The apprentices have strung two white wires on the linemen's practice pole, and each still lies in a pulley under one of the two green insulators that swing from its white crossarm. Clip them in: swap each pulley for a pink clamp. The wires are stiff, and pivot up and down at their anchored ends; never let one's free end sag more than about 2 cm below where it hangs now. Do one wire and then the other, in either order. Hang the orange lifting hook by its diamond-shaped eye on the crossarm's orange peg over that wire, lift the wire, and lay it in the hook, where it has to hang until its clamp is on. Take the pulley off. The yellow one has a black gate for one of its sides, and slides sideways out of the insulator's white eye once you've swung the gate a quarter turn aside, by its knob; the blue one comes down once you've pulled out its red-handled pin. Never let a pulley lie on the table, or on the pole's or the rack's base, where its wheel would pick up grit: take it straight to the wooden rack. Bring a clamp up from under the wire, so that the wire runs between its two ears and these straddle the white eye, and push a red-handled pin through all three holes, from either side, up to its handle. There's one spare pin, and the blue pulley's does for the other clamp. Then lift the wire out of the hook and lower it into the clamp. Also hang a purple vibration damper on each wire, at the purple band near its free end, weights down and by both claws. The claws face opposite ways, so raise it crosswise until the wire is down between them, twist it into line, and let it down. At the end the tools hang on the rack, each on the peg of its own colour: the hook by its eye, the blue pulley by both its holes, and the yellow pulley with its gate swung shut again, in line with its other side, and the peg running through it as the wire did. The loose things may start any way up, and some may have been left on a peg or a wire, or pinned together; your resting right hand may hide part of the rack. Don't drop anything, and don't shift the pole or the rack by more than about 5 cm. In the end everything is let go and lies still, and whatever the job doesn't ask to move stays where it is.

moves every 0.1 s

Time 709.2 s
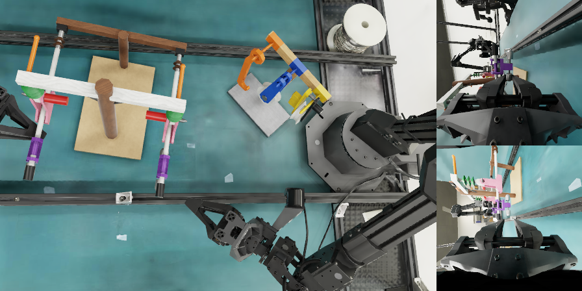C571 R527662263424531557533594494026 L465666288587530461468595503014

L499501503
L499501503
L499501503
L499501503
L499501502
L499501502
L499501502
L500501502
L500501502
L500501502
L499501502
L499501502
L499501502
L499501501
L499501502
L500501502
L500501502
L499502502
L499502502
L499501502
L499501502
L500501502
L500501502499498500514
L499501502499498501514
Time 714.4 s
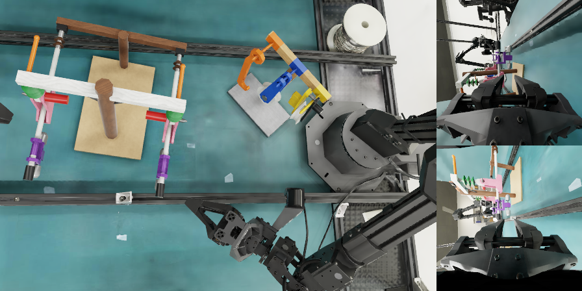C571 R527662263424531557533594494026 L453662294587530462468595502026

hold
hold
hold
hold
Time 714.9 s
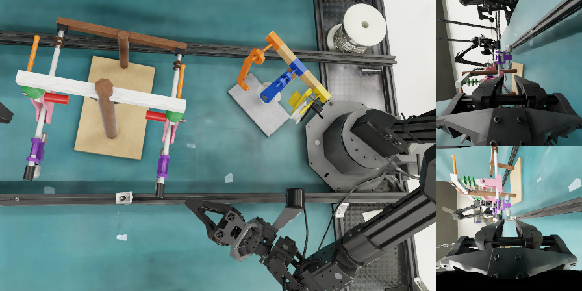C571 R527662263424531557533594494026 L453662294587530462468595502026

done
